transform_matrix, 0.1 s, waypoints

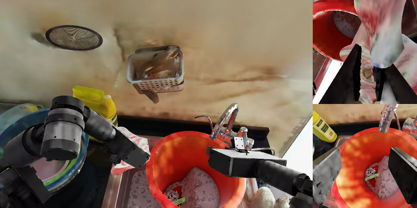R 436 -173 464, 70 35 -63, 23 -94 -27, 52. L 415 58 447, 31 -38 -87, 66 75 -10, 10. Camera 27 -4 1014, 73 3 -68, 8 -100 4
right matrix: 0.682 0.226 0.696 0.436 -0.043 -0.937 0.347 -0.173 0.730 -0.266 -0.629 0.464; gripper: 0.052
left matrix: -0.688 0.658 0.306 0.415 0.543 0.746 -0.385 0.058 -0.482 -0.098 -0.871 0.447; gripper: 0.010

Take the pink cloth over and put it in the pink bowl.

right matrix: 0.684 0.226 0.694 0.436 -0.045 -0.936 0.350 -0.172 0.728 -0.271 -0.630 0.464; gripper: 0.050
left matrix: -0.795 0.548 0.261 0.429 0.470 0.828 -0.306 0.139 -0.383 -0.121 -0.916 0.457; gripper: 0.003
